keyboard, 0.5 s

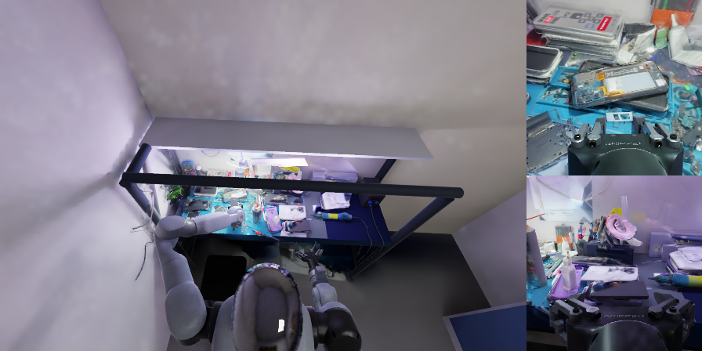R 254 1130 469, -10 29 95, 99 0 10, 102. L -158 1228 761, -11 72 69, 99 0 15, 41. Camera 1239, 2 77 64, 100 -2 0

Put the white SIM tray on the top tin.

L> d20 r1 s9 k5 e18 x4
